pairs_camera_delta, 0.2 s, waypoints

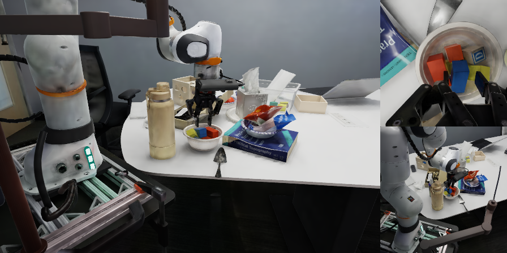R 50 -13 899, -4 93 37, -95 8 -30, 45. Camera 442, 0 -92 -40

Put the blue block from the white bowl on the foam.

position x=+0 y=+10 z=+3 rotation rx=+0.0 ry=+0.2 rz=+0.1 grip=-1
